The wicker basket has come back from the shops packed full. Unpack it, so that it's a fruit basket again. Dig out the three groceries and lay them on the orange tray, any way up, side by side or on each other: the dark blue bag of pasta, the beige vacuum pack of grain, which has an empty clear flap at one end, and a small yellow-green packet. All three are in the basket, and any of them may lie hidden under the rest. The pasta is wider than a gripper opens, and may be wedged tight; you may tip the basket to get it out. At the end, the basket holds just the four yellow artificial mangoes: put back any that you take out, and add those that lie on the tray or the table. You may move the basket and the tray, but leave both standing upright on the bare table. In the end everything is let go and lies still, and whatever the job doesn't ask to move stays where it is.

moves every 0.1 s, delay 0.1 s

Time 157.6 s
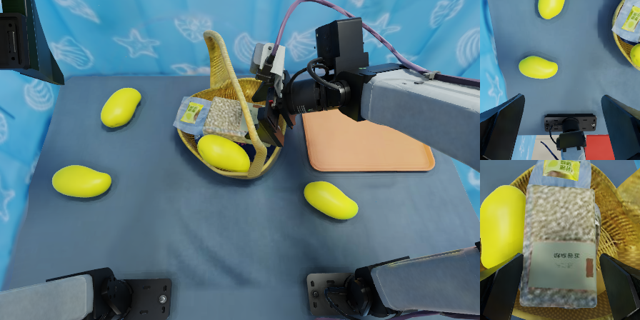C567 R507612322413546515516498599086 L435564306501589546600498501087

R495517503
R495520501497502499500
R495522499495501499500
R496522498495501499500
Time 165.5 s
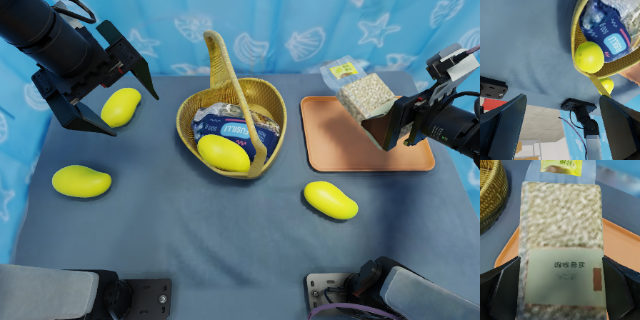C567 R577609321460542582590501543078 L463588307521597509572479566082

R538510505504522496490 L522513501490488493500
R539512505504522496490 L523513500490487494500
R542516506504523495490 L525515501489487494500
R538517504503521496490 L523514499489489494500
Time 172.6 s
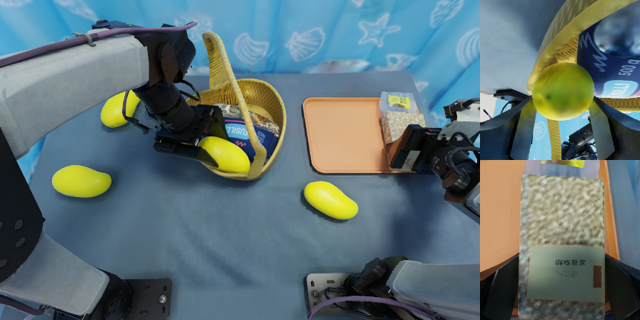C567 R601633316501552585600502497086 L492619305532594486535502594057

R500496503
R500497503
R500497502
R500498502
R500498502
R501498502
R501498502
R501498502
R501498502
R501499502
hold
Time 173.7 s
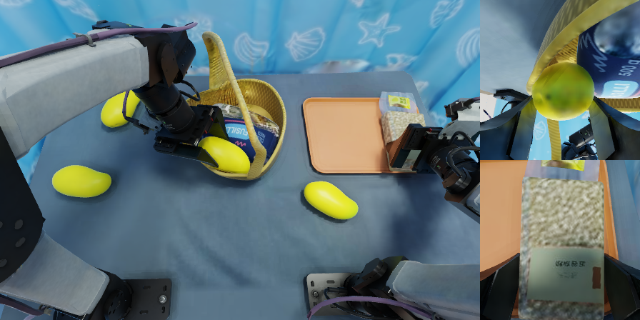C567 R601632316501551586600501498086 L492620305532594486535502594057

hold
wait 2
R497500496497501502500 L497496497498500500490
R494498492494501504500 L495491494497500501490
R493486490493501505500 L493485494497500501490
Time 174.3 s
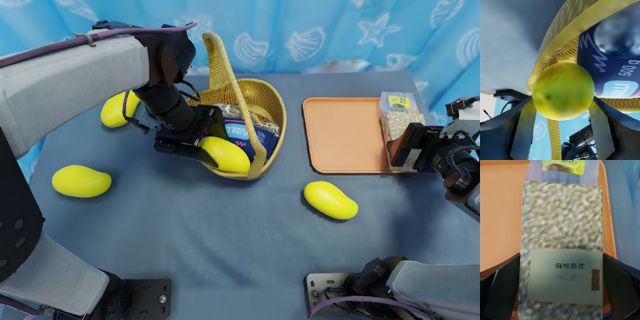C567 R602631317501551586600501498086 L492620305532594486535502594057

R493477489492502506500 L491479493497500501490
R484473490491500506500 L489472492
R475476490488498508500 L487465490
R461489491485495510500 L487464488500500500490
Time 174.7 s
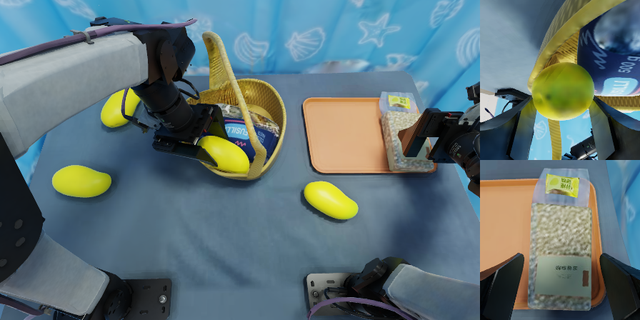C567 R600617318500550587600501500086 L491618305531594485535503593057

R454499492483494511500 L488465486502500499490
R455507491483494510500 L490467485504500498490
R456509491483494510500 L490471483504500498490
R458507493484495508500 L491478479503500499490
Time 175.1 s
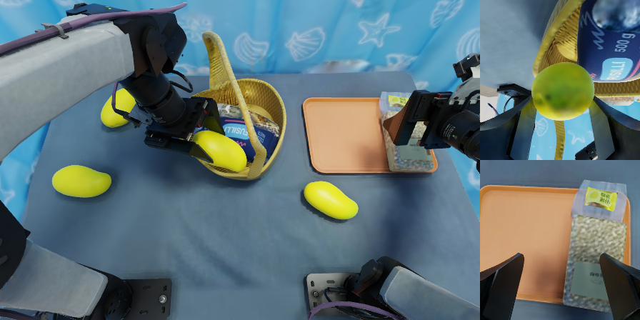C567 R586612320486556581599509512086 L490611304532594490536497593057

R458504495485494507500 L492481478503499499490
R457503496485494507500 L493484477504499498490
R458503496485494507500 L495485477506499498490
R458505496484493507500 L497487478507499498490
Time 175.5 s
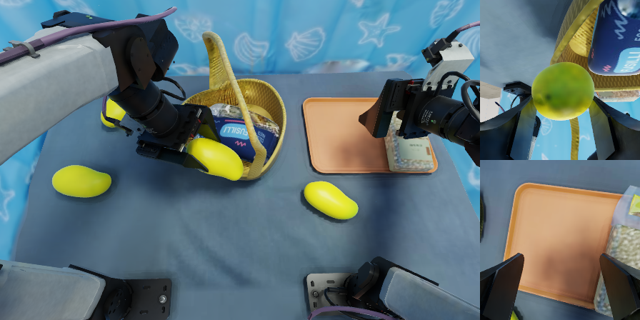C567 R572609323473560575596515523086 L488610297533594493536495593057

R471510493485496505500 L498488485506499498490
R471513493484496505500 L500491488506499498490
R468514493483495506500 L502495489506499498490
R460511496483493506500 L503497486506498498490
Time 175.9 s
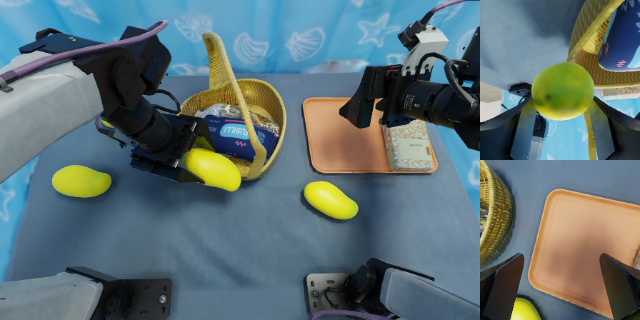C567 R560606325463563568593522531086 L487611292534594496536491593057

R471512494486495505500 L502494491506498498490
R471512493485495505500 L503496493506498498490
R467512493484494505500 L504498494506498497490
R459509496483492506500 L504501491506498497490
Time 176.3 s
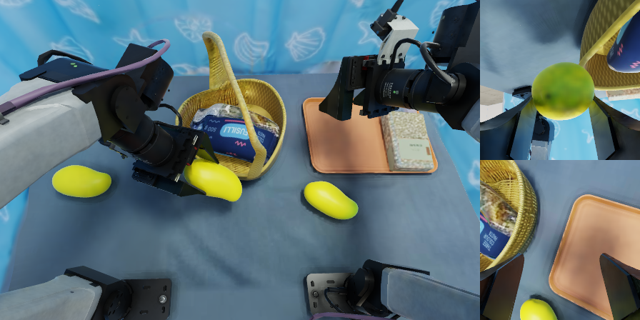C567 R550605328455565561589528536086 L488613288534594498536489592057

R454508496483490506500 L505503493505498497490
R456508495482491507500 L506504497505498497490
R456509494482491507500 L506506500505498498490
R469511491484493505500 L505501502505498498490
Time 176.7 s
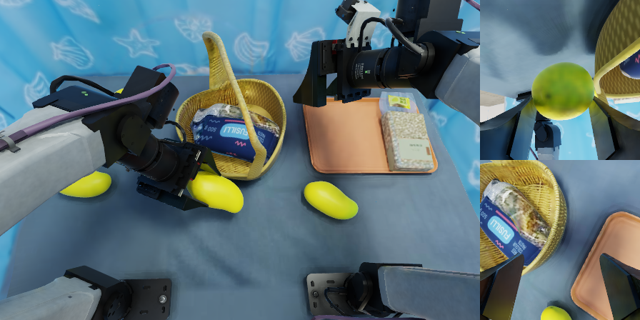C567 R534602331443566548581537546086 L489619284534594498537488592057

R468511491484493504500 L505500504504498498490
R466510492483492504500 L505500504504498498490
R459509495483490505500 L505504503503498498490
R455510495483489505500 L504505502502498498490
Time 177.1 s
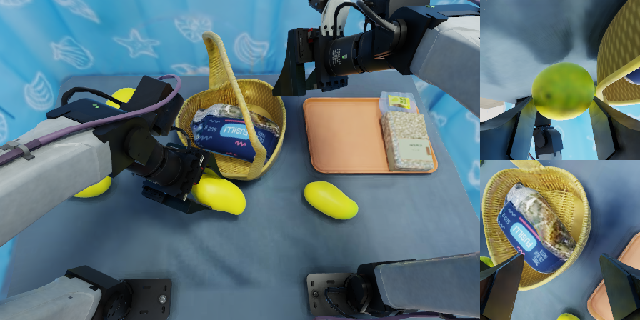C567 R524601334437566540576542550086 L490622284535594500536486592057

R457512495483490505500 L504505503
R458513495483490505500 L505505504501498499490
R461518497485492504500 L505504505
R467522498487494503500 L504501506
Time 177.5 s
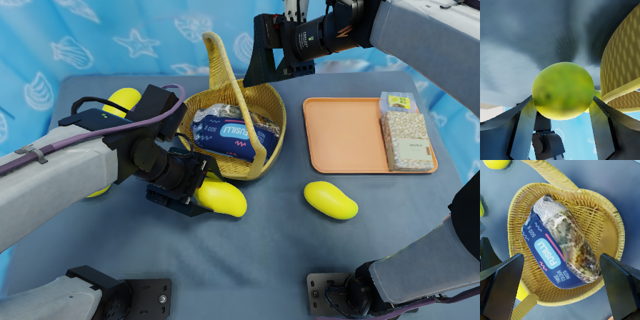C567 R509600337429564529567550555086 L491625284535594500536487592057

R473524498489495501500 L502499506500498499490
R482521498491497500500 L502497504
R487522499493499500500 L501497504
R489524498494500499500 L501496504
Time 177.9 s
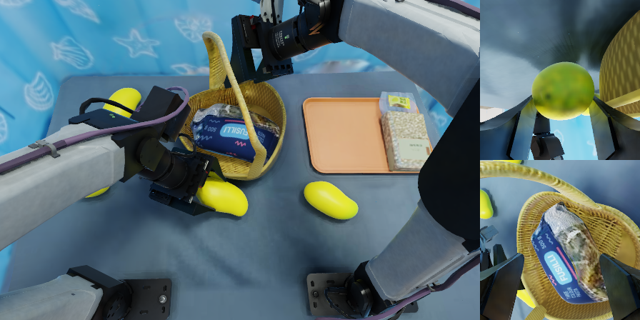C567 R502603338427564523564553556086 L491627284535594500536487592057

R490526499494500499500 L501496504
R490529498494500498500 L501496504
R493530497493500498500 L501496503
R495529496493500497500 L501495503
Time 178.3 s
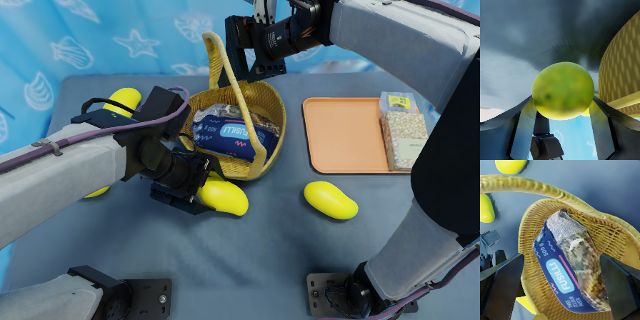C567 R499604339426563523563554556086 L491627285535594500536487592057

R497530494492500497500 L501495502499499500490
R497531492491500496500 L500496502
R497532490491500496500 L500496502
R498530490491500496500 L501495503
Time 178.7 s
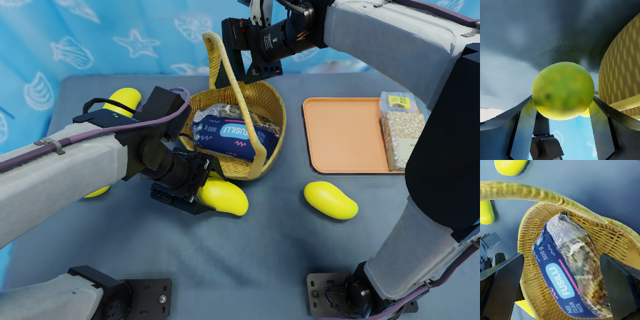C567 R498606339425563522563554556086 L491627285535594499536487592057

R500528491492500496500 L501495503
R502528492492500496500 L501495502
R502528492492500496500 L501495502
R502528492492500496500 L501495502
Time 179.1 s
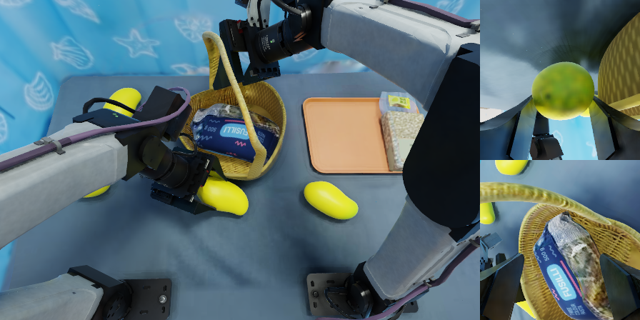C567 R497606339425563522562555556086 L491627285535594500536487592057

R502527492492501496500 L501497500
R502524492493501497500 L500498499
R503516493495501497500
R502508497498500498500
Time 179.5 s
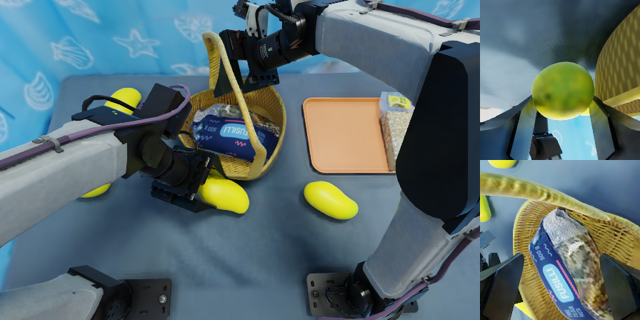C567 R498612337427566518564557552086 L491626286535594500536487592057

R502502499
hold
hold
hold
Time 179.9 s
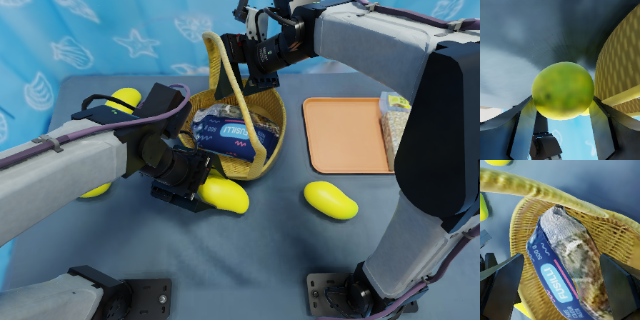C567 R498612337427566518564556552086 L491626286535594500536487592057

R497505502502500500500
R494509506504501501500
R491516505504500502500
R489518505504500503500
R491517504504501503500
R492514503504501503500
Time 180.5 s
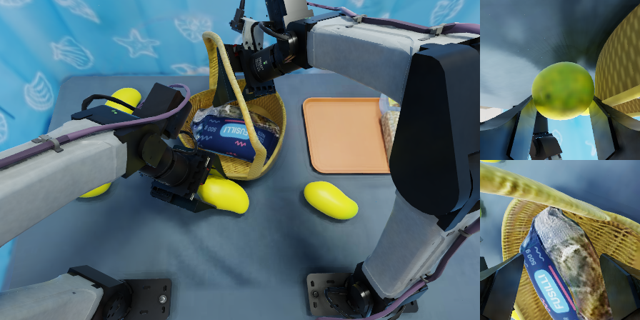C567 R496619336427566518564556553086 L491626286535594500536487593057

R494511504504501503500
R494508505504501503500
R495505505503501503500
R496505505502501503500
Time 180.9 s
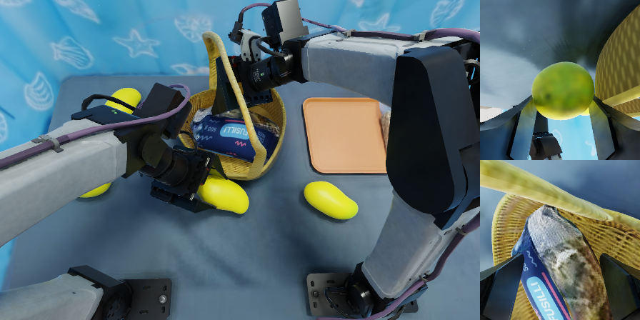C567 R495623335427565519564556553086 L491626285535594500536487593057

R496505504502501503500
R496504503502500502500
R497504501501500502500
R497504500500500501500
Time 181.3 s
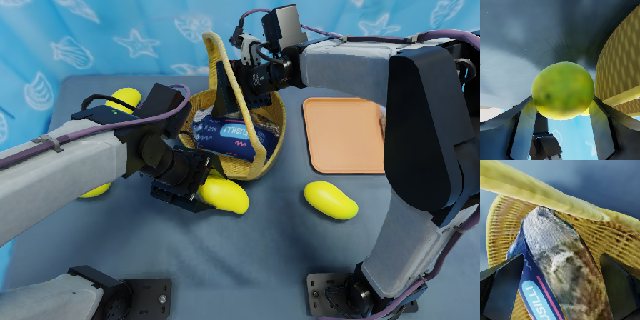C567 R495625335426565519564557552086 L491626285535594500536487593057

R498503500
R498502501
R498501501
R498500502
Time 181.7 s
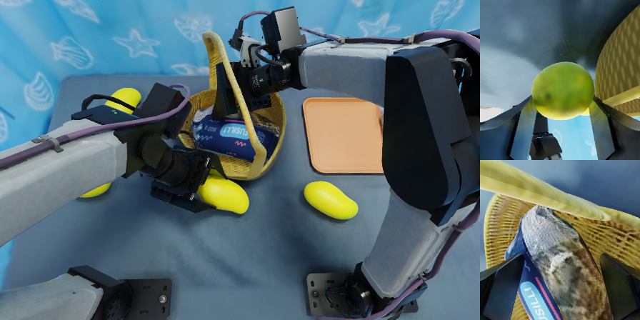C567 R495626334426565519564557552086 L491626285535594500536487593057

R498500502
R498500502
R498500502
hold
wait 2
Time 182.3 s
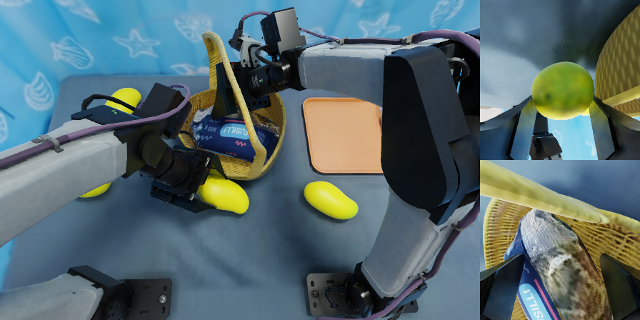C567 R494626335426565520564557552086 L491626285535594500536487593057

hold
hold
hold
R498499494500498501500 L501500501
R495498489501497502500
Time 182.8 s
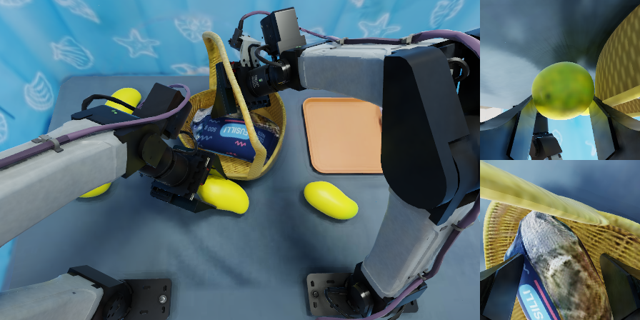C567 R494627335426564520564557552086 L491626285535594500536487593057

R496498483500495502500 L501500503
R497497478499493501500 L501500504
R499493476498492502500 L502500504
R500490474498491502500 L502501505
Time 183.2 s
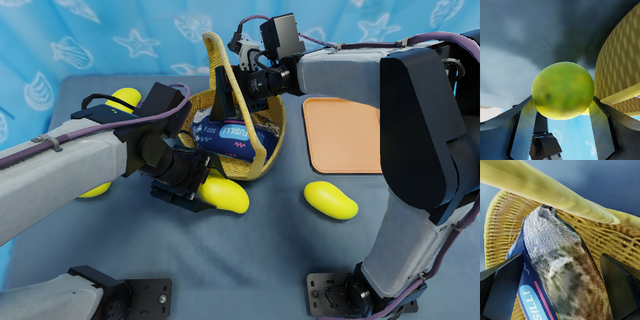C567 R493627334424562519561558554086 L491626286535594499536487593057

R501487472496490504500 L502501505
R501484471495490506500 L502501504
R502481470493490507500 L501501505
R503478468492490508500 L501502506
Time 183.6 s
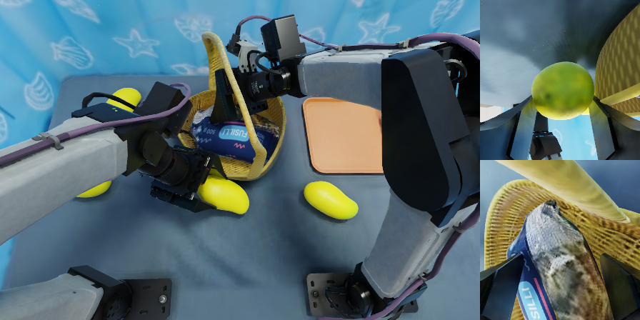C567 R493627332421560516556558560087 L491626285535594498536489593057

R503475467491489508500 L502502506
R504471465489488508500 L502501507
R503468465489487508500 L501500507
R503465465488487508500 L501500507
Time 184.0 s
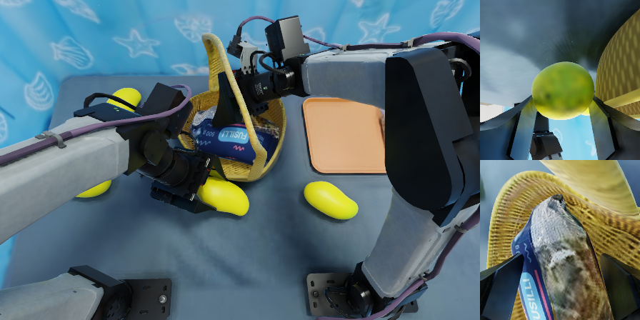C567 R494626330418557510549559564087 L491626284534594496536490593057

R502464466488487509500 L501500507
R501464467488488509500 L501499507
R500467469488490508500 L501499507
R500468470488491508500 L501499507
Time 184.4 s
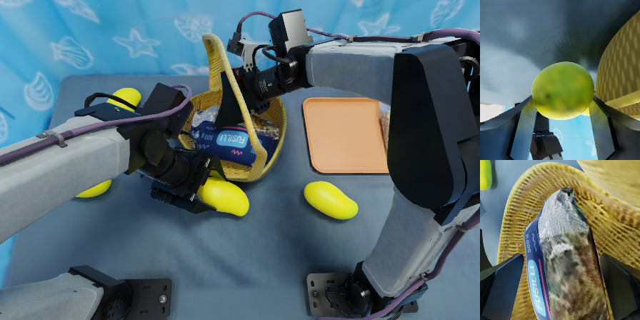C567 R495622327416554502541561567087 L491626284534594496536491593057

R500469470488491509500 L501499507
R500470471488492509500 L501499507
R500470475490492509500 L501499506
R499470479492492508500 L501499506
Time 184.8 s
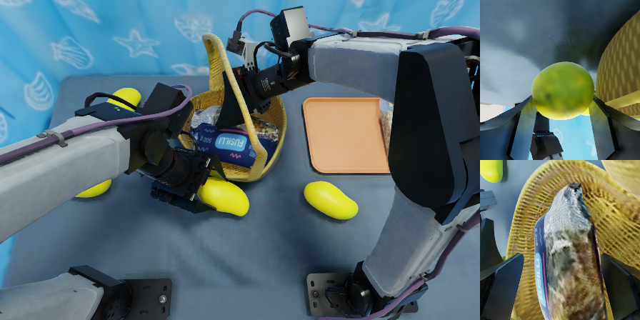C567 R495620325414551497536563569087 L491626285534594496536491593057

R499472482492494507500 L502499506
R499474484493495507500 L502499505
R499477485493496506500 L501499504
R500478486492497506500 L501499503
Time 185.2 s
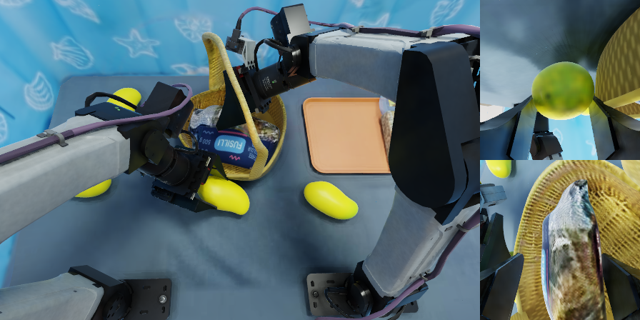C567 R495618324414550494532564570087 L492626285535594497536489593057

R499478486492497506500 L501499503
R499479486492497505500 L500499502
R499481486492498505500
R499484487493498504500
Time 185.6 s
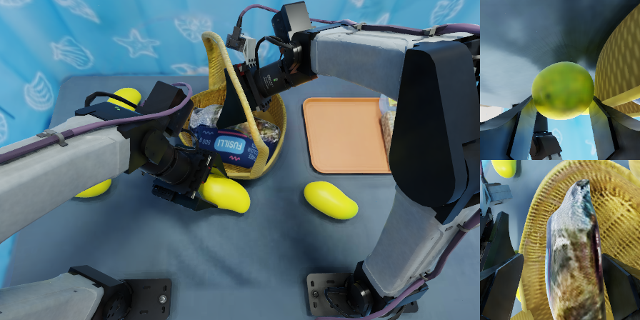C567 R495616324413548492530565569087 L492626286535594499536488592057

R500488488494499503500
R499490489495499502500
R499493491496499501500
R499494491496499500500
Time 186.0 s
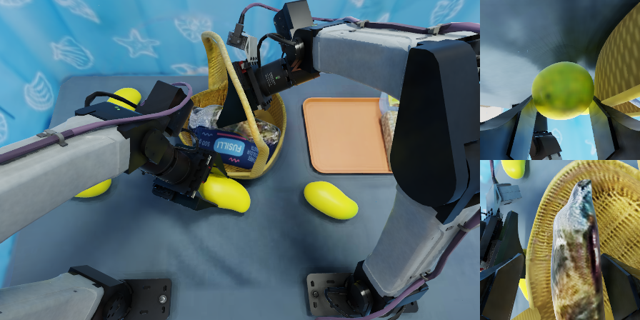C567 R495614323411546491528568568087 L492626286535594499536488592057

R499496493
R500498495
R500501497
R499503498
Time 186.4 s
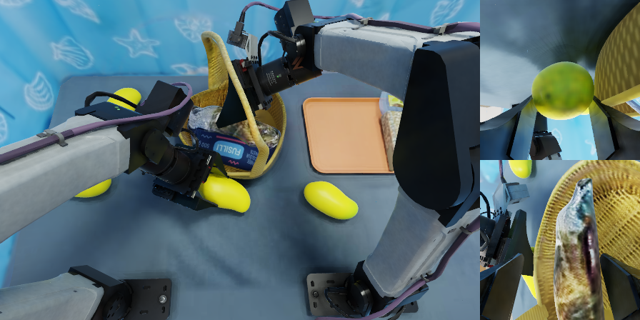C567 R495612321411544489527570566087 L492626286535594499536488592057

R500504499
R500504500
R500504500
R500504500
R500503500
R500503500
R500503500
R500503500
R501505496502496500500
R502507493503491500500
R502511490502490499500
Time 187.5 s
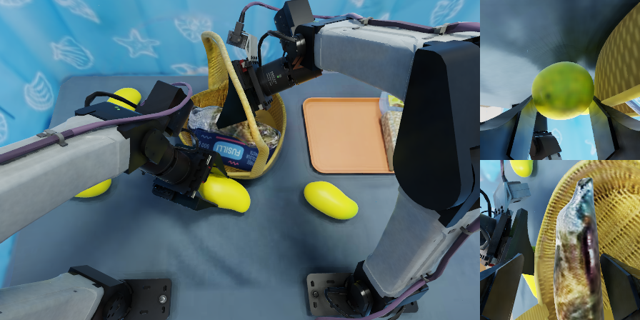C567 R495611320412545486524568569087 L492626286535594499536488592057

R502517489500491497500
R502525490498493496491
R503529491496495495491
R503529492495496495494
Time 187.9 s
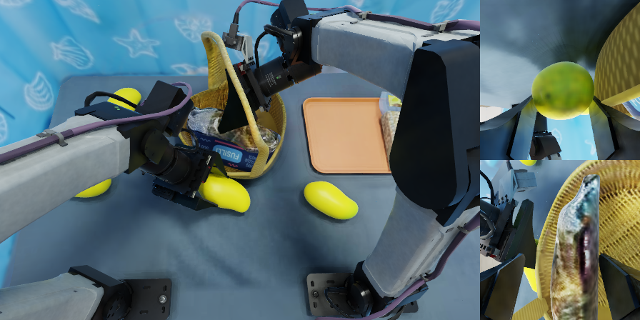C567 R495611318413546482520566573079 L492626286535594499536488592057

R504529492494497494494
R505527496496498495495
R507526500497499495488
R507527502497500495490
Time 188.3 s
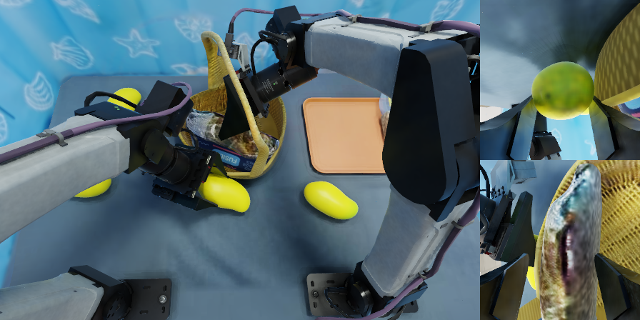C567 R495614315414547478518567572071 L492626286535594499536488593057

R507527503496500495484
R508527504496501496489
R508526505495501496491
R508526505495501496494
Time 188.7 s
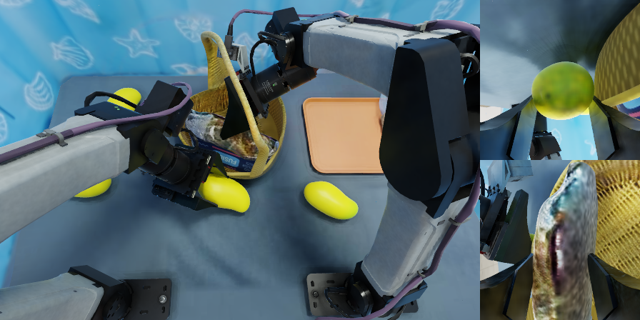C567 R495615316415547478518566573058 L492626286535594499536488593057

R508526505495501496460
R508526504496501496460
R508526504497501496460
R508526504497501495460
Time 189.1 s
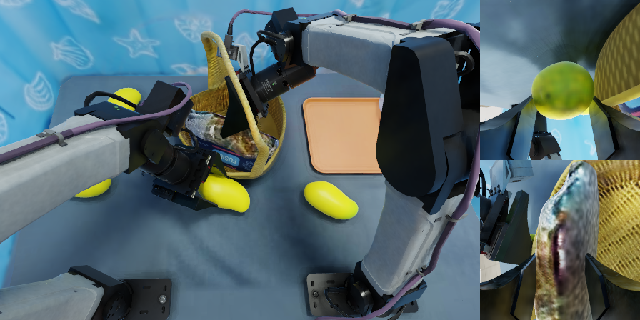C567 R495615316415547477517567572050 L492626286535594499536488593057

R508526504497502495460
R509526504497502495460
R508525503497501495490
R508525503497501495490
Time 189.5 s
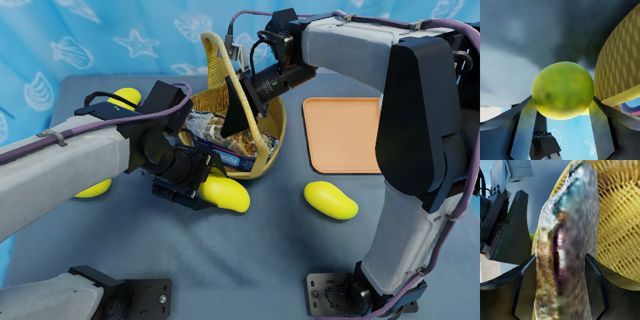C567 R495615316414546477517568571049 L492626286535594499536488593057

R508524502498501495490
R507524501499501494490
R507524501499500494490
R507523501499500494490
R507523501499501494490
R507523501499501494490
R507524501499500494490
R507524501499500494490
R507523501499500494490
R507523501500500494490
R507523501500500494490
R500500500500500500490
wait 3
R501501500502501499538
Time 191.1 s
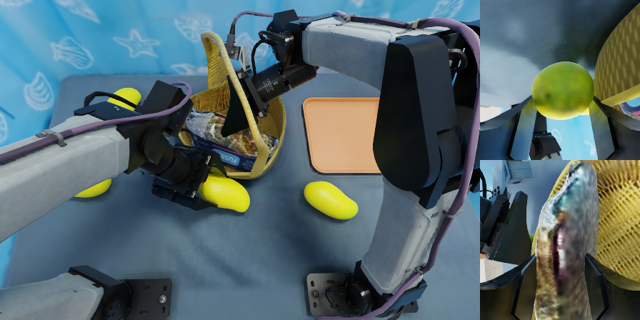C567 R495615317414545477517569570049 L492626286535594499536488593057

R501502500503501497538
R503504500509503494532
R505503506517504491500
R507500507521505491500
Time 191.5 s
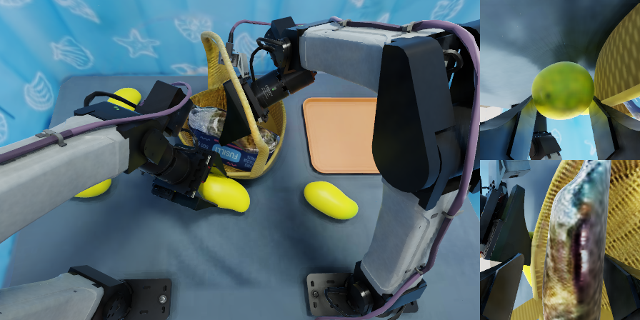C567 R496620313416549475521570568086 L492626286535594499536488593057

R505494513524505492500
R503491516521505495500
R502490518517504497500
R502489518515504499500
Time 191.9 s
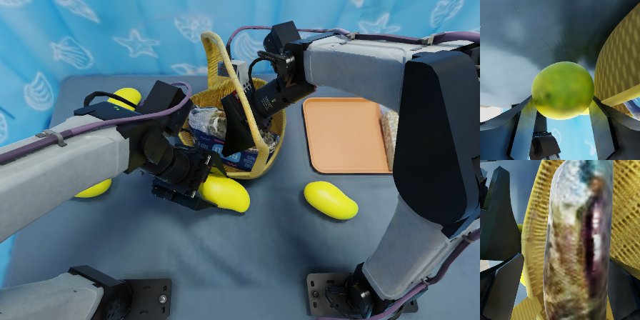C567 R498621311420558482528561574086 L492626286535594499536488593057

R501489518514503500500
R500487518514503501500
R499486519513502502500
R499486519513502502500
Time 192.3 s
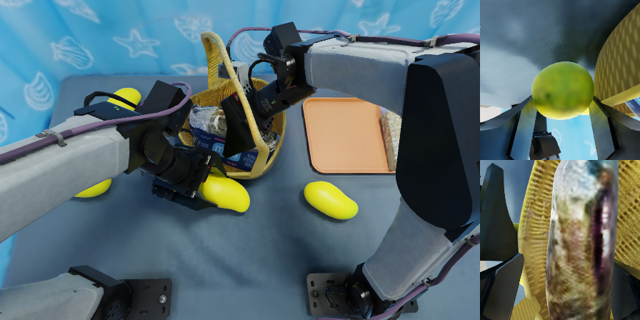C567 R498622311421559483529560574086 L492626286535594499536488593057

R499486519513502502500
R498486517513502502500
R498488515510501503500
R498493512507501503500
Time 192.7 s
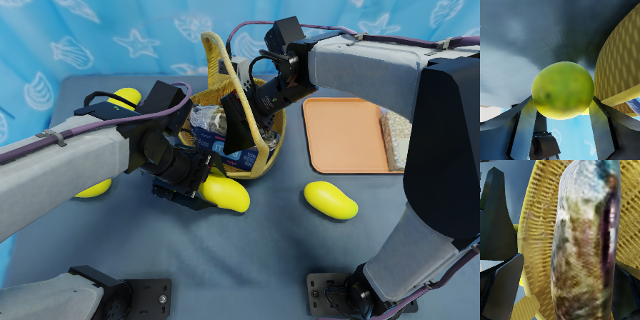C567 R498619313421561489531554578087 L492626286535594499536488593057

R498497509504500502500
R498499506503500502500
R498499503
R499499502
